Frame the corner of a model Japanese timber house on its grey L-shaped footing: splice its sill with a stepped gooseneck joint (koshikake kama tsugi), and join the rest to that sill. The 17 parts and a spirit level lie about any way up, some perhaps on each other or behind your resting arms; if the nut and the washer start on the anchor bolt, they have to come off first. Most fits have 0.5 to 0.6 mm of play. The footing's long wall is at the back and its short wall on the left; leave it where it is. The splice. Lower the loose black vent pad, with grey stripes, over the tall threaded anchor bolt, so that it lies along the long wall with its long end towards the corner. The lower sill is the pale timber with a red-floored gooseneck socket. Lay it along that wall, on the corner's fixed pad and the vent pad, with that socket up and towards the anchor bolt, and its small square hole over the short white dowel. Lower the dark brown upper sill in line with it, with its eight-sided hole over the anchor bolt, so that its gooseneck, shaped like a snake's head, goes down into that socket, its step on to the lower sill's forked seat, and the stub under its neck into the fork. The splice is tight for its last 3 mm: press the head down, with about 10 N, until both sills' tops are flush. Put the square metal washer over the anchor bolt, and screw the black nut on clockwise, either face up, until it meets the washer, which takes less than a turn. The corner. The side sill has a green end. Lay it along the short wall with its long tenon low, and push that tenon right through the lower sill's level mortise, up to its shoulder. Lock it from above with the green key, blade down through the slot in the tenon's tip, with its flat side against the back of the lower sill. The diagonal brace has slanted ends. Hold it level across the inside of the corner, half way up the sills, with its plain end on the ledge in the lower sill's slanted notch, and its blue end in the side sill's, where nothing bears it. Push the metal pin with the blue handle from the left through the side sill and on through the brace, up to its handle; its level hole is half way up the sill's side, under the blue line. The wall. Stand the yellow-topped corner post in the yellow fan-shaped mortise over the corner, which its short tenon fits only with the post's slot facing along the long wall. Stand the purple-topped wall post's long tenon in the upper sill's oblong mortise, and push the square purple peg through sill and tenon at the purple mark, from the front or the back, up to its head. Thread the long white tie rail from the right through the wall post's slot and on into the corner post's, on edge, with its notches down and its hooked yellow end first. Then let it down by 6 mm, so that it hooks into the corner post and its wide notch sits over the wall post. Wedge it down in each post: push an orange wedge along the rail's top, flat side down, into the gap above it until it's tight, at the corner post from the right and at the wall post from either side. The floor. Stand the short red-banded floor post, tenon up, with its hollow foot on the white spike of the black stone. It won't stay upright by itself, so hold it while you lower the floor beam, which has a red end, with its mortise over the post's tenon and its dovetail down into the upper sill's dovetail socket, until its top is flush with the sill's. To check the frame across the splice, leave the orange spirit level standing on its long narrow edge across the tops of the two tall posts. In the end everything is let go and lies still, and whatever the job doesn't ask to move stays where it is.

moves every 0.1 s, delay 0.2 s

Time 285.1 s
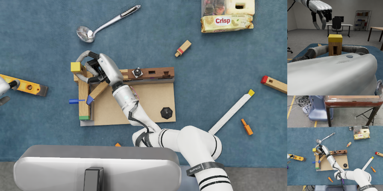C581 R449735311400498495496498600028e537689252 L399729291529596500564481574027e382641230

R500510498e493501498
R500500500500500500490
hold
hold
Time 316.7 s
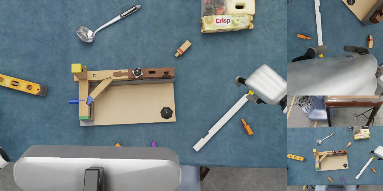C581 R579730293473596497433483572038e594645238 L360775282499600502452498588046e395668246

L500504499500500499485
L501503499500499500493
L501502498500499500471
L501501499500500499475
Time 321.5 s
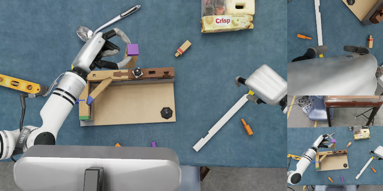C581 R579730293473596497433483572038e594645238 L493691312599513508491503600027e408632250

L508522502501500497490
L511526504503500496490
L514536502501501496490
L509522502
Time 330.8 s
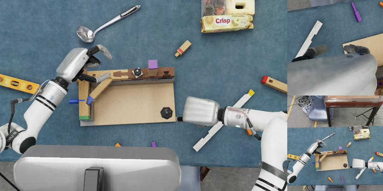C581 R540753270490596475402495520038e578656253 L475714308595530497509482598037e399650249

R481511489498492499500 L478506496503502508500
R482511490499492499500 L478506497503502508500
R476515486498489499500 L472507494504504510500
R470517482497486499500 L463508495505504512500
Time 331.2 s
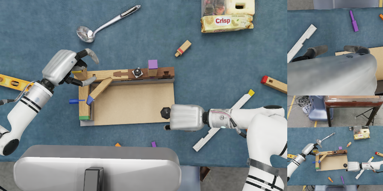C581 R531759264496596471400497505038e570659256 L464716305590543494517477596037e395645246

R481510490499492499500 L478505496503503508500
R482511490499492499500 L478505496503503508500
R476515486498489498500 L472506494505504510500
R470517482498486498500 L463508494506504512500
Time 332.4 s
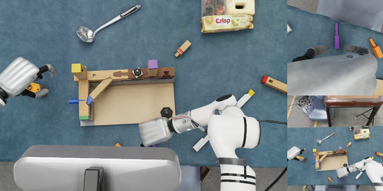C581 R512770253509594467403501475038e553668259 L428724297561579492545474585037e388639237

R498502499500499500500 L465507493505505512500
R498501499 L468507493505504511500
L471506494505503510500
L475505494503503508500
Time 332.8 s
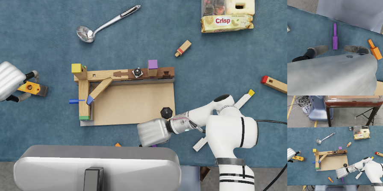C581 R511771252510594467404501474038e553669259 L415726294547588495555476580037e386639234

L480504496503503507500
L485504497502502506500
L488504497501501504500
L489503497501501504500
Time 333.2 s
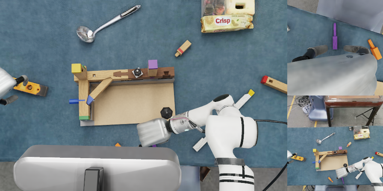C581 R510771252510594467404501473038e552669259 L405728292536593498561478576037e384640233

L490503497501501503500
L492502497501501503500
L492503498501501503500
L492503498501501503500
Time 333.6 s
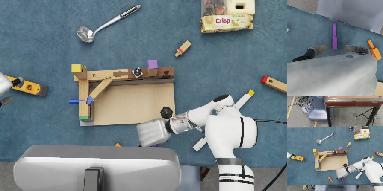C581 R510771252510594467404501473038e552669259 L402728292532595499563480575038e384640232

L492502498
L496502498
L498502499
hold
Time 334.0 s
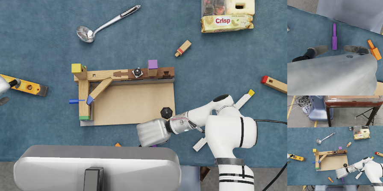C581 R510771252510594467404501473038e552669259 L399729291529596500564481574038e384640232

hold
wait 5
R501509499
R501516499
R501516498
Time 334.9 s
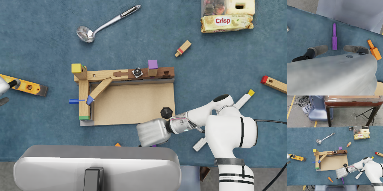C581 R510772252510594467404500473038e552670259 L399729291529596500564481574038e383641232

R502513499
R502511499
R502510499
R502508498
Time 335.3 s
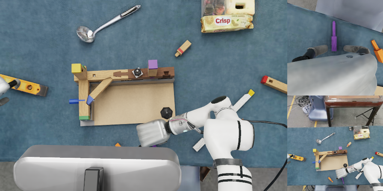C581 R510777252509594467404500473038e553676258 L399729291529596500564481574038e383641232

R502508498
R502507499
R502505499500500499483
R502505499500500499483
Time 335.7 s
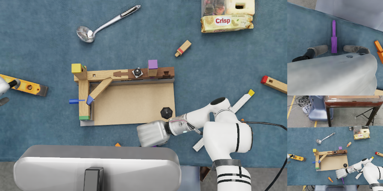C581 R510781251509594467404500473038e553679256 L399729291529596500564481574038e383641232

R502504499500500500486
R502503499500500500494
R502502499500500500487
R501501499500500499490
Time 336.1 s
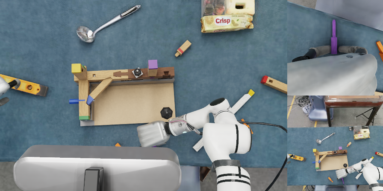C581 R510782251510594467404500473015e553681256 L399729291529596500564481574038e383641232

R501501500500500499492
R502501501500500499492
R503501501500500500492
R502501500
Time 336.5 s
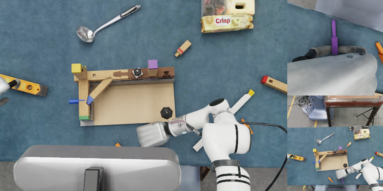C581 R510782250510594467404500473013e553681256 L399729291529596500564481574038e383641232

hold
hold
hold
R501493499
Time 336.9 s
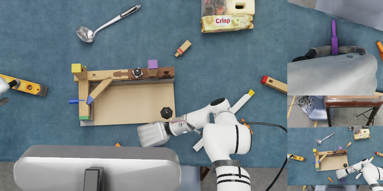C581 R511782251509594467404500473013e553680256 L399729291529596500564481574038e383641232

R501485500
R501474505502499500492
R500468508504498501492
R498471511508494502492
R499477513512490502492
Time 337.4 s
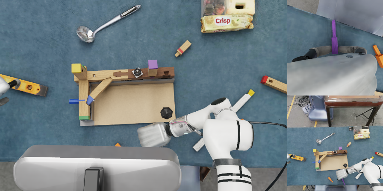C581 R511776249511594468404501470013e552674258 L399729291529596500564481574038e383641232

R499481513513488502492
R499482514513487503492
R499486514514487503492
R498489514514487503492
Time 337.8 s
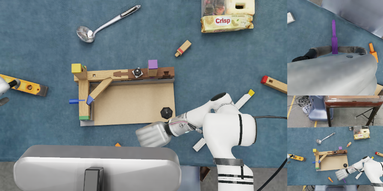C581 R511768254512598488411505454013e549662261 L399729291529596500564481574038e383641232

R498493513514487503492
R498495514514487503492
R499495513514487502492
R499495513514487503492
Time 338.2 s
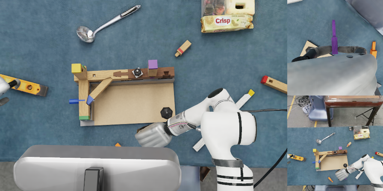C581 R511766257509599507421512440013e548658261 L399729291529596500564481574038e383641232

R499495513514487503492
R499496513514487503492
R498496513514487503492
R498496513514487502492
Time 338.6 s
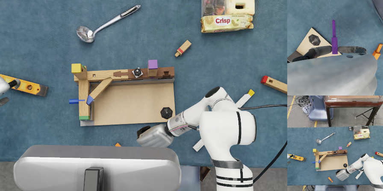C581 R511765261502596528434522429013e546654261 L399729291529596500564481574038e383641232

R498496513514487502492
R498495513514487503492
R499496513514487503492
R499496514514488503492
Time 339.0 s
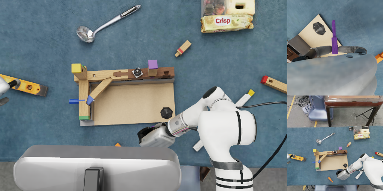C581 R511765266489587548450537422013e546652261 L399729291529596500564481574038e383641232

R499496513514488503492
R499495513513487503492
R499496513513487502492
R499496514514487503492
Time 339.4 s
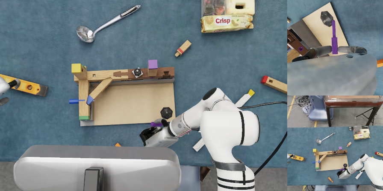C581 R511765269475576560465551421013e546650261 L399729291529596500564481574038e383641232

R499496514514487503492
R500496513514488503492
R500496513514488503492
R500496513514488503492
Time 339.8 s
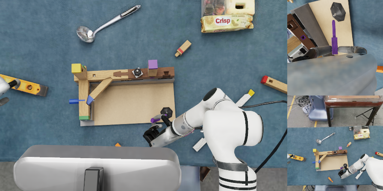C581 R510765273461563567477563426013e548650261 L399729291529596500564481574038e383641232

R499496514514488503492
R500496514514488502492
R500496514514487502492
R500496514514487503492
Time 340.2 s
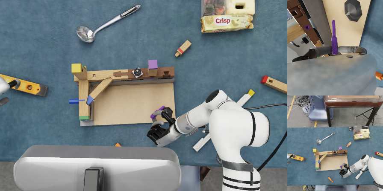C581 R510764278443546568490578438013e551650260 L399729291529596500564481574038e383641232

R500496515514488503492
R501496515514488503492
R500496515514488503492
R501496516514488503492
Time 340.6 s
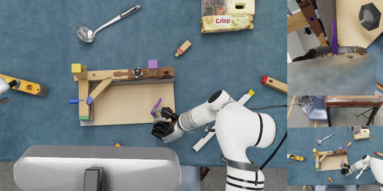C581 R510764281428531562498588453013e555652260 L399729291529596500564481574038e383641232

R500496515515488503492
R500497514514487503492
R500497514514487503492
R499498512513488503492
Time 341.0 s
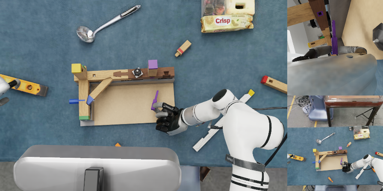C581 R510763285417518553502595470013e559654260 L399729291529596500564481574038e383641232

R498499507507494502492
R498498507507494502492
R498498507509491502492
R499499508509492502492
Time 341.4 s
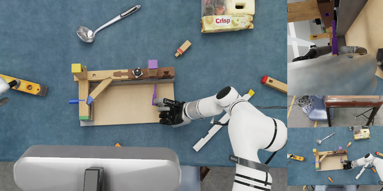C581 R510763289409507540502599487013e563658259 L399729291529596500564481574038e383641232

R498498506506494502492
R498498504504496502492
R498498503503497502492
R498498502502498501492
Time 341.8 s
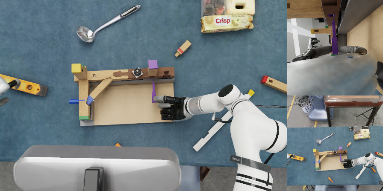C581 R510763291405502531502600497013e564660258 L399729291529596500564481574038e383641232

R498498501
R498498502
R498498502
R498498501
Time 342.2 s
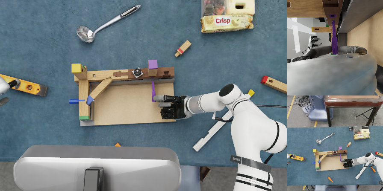C581 R510763291404502530501600499013e565661258 L399729291529596500564481574038e383641232

R498498500
hold
hold
hold
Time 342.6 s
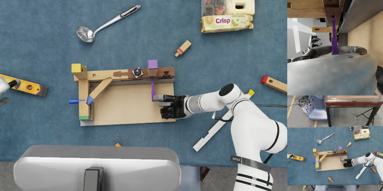C581 R510763292404501529501600499013e564661258 L399729291529596500564481574038e383641232

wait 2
R500499502498500501492
R500498504496500501492
R500500503
R500500502
R500501502
R501502503
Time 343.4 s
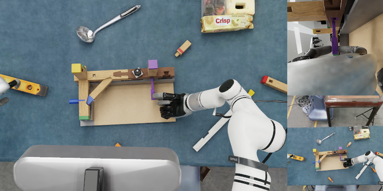C581 R509762293405501530500600496013e563662258 L399729291529596500564481574038e383641232

R500501504
R500501505
R500501507
R500501507
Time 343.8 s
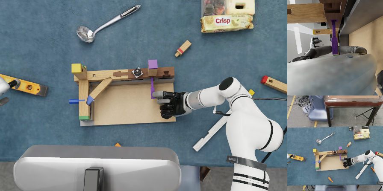C581 R509762294404501529500600495013e562663258 L399729291529596500564481574038e383641232

R499500507
R499500506
R500500506
R500500507
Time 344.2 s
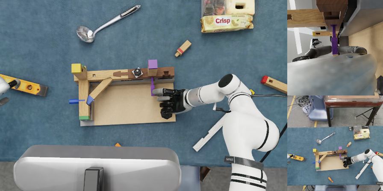C581 R509762297404501530500600495013e561665258 L399729291529596500564481574038e383641232

R500500505
R499500506
R499500507
R500500506
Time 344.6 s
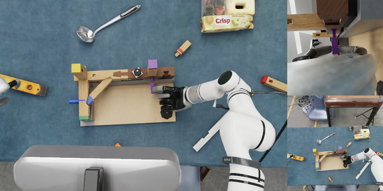C581 R509762299404501529500600495013e560667258 L399729291529596500564481574038e383641232

R500500506
R500500507
R500500505
R500500504
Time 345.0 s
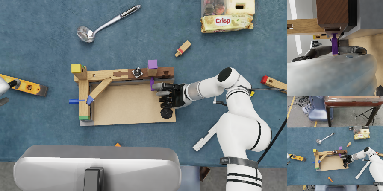C581 R509762302404501529500600495013e559670258 L399729291529596500564481574038e383641232

R500500504
R500500504
R500500503
hold
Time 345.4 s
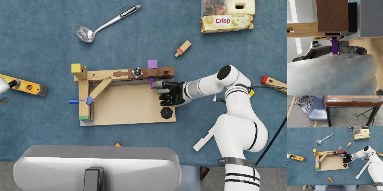C581 R509762303404501529500600495013e558672258 L399729291529596500564481574038e383641232

hold
hold
hold
R500500501500501500514
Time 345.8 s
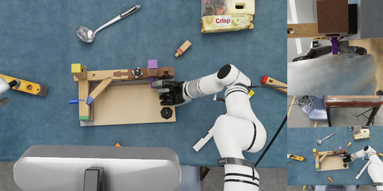C581 R509762303404501529500600495013e558673258 L399729291529596500564481574038e383641232

R500500501500501500505
hold
hold
hold
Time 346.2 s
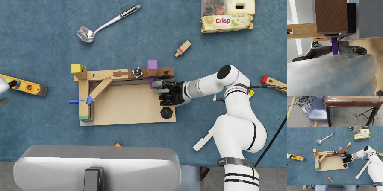C581 R509762303404501530500600495014e558673258 L399729291529596500564481574038e383641232

hold
R502499501500500499515
R503499501500500499515
R509499499500500500509
R515499497
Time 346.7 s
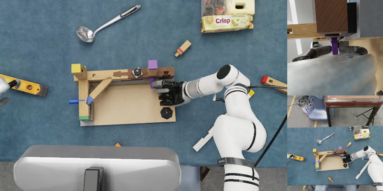C581 R508762303405501530500600495018e558673258 L399729291529596500564481574039e383641232

R519498497
R518498497
R515498498
R513498498
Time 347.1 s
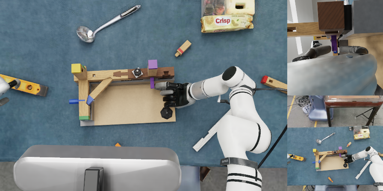C581 R513762302404501529500600495021e561672257 L399729291529596500564481574039e383641232

R512498498
R511498498
R510498498
R511498499
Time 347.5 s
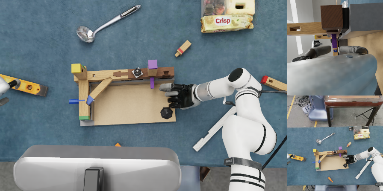C581 R517762301405501530499600495021e563672257 L399729291529596500564481574039e383641232

R510499499
R507499500
R505498501
R504498501
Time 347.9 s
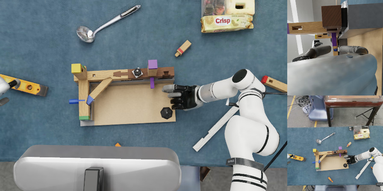C581 R519762300405501530499600494021e564672256 L399729291529596500564481574039e383641232

R504498501
R503498501
R503498501
R503499500
hold
